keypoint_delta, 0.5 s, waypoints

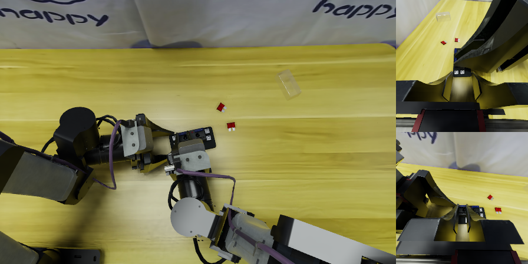R -38 584 128, -22 10 97, 98 1 22, 18. L -67 612 116, 96 24 17, 18 0 -98, 50. Camera 629, -1 97 23, 100 1 0

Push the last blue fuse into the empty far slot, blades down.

R503507499512504502490503497 L500500498497504523499503493
